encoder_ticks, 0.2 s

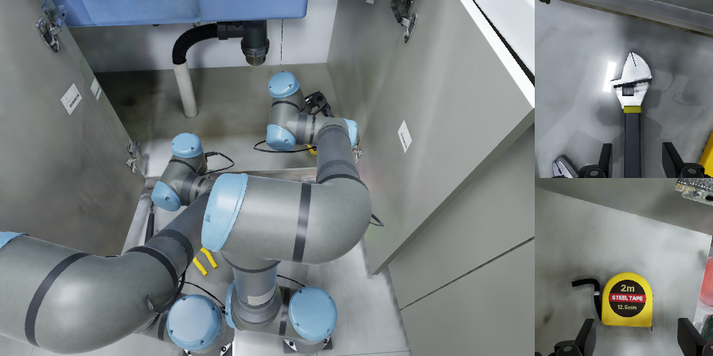R joints 77 -84 112 -132 -109 56, 544 -220 183, 13 -39 -91, -95 -31 -1, 70. L joints 70 -97 134 -126 -90 -33, 379 149 79, 0 0 -100, 24 -97 0, 44. Camera -132 -23 1007, 54 -4 -84, -7 -100 0
2921,1096,3321,551,809,2689,70,2850,945,3578,615,1024,1668,44

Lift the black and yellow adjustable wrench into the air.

2954,997,3416,511,805,2605,50,2837,941,3599,596,1033,1661,44
